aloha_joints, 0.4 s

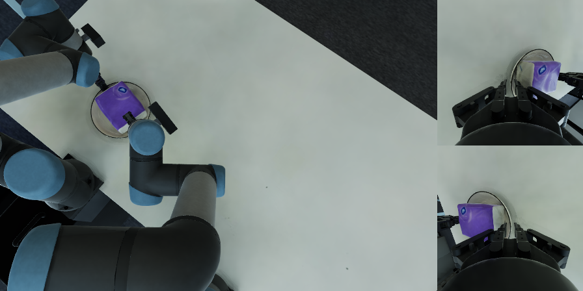R joints -143 -74 138 -173 -73 51, 248 191 44, 8 41 -91, -18 -89 -42, 18. L joints -164 -87 140 -131 -112 30, 288 378 46, -8 -41 -91, -18 -89 42, 18. Camera 159 -178 1059, 19 15 -97, 62 -78 0
[-2.859, -1.510, 2.435, -2.286, -1.950, 0.523, 0.21, -2.503, -1.289, 2.402, -3.017, -1.281, 0.888, 0.21]

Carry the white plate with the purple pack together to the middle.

[-2.868, -1.497, 2.455, -2.320, -1.960, 0.516, 0.15, -2.494, -1.258, 2.393, -3.042, -1.283, 0.897, 0.15]
